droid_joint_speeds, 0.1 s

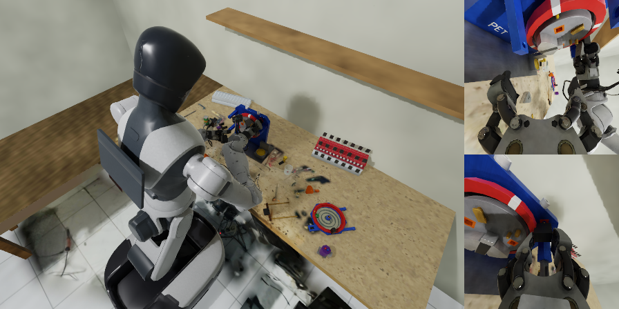R joints -51 -72 27 -87 -112 35 39, 570 -32 236, 100 10 0, 7 -70 71, 35. L joints 87 -91 -92 -85 18 -19 -40, 468 101 122, 74 -65 -14, -11 -33 94, 103. Camera -269 -590 1164, 47 43 -77, 67 -74 0

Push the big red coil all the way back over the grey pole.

[0.01, 0.00, 0.01, 0.02, 0.02, 0.00, -0.02, 1.00, 0.00, 0.00, 0.00, 0.00, 0.00, 0.00, 0.00, 0.15]
